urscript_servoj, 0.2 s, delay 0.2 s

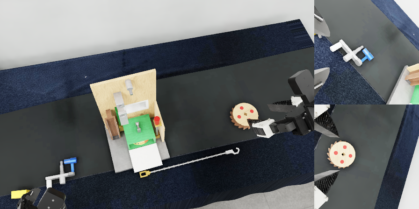R joints -13 -65 35 -92 -59 36 5, 486 -384 85, 49 19 -85, 36 -93 0, 83. L joints 17 33 -17 -102 -8 33 -8, 386 288 65, 64 -6 -76, -54 -74 -40, 61. Camera 151 24 1007, 43 -10 -90, -22 -97 0
servoj([-0.2188, -1.1427, 0.6067, -1.6054, -1.0289, 0.6208, 0.0886]) # right
rq_move(3) # right
servoj([0.2899, 0.5790, -0.2912, -1.7813, -0.1469, 0.5821, -0.1348]) # left
rq_move(70) # left

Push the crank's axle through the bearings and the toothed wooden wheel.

servoj([-0.2349, -1.1470, 0.6242, -1.5845, -0.9835, 0.6040, 0.1463]) # right
rq_move(0) # right
servoj([0.3153, 0.2060, -0.0180, -1.7924, 0.1497, 0.6802, -0.0076]) # left
rq_move(69) # left
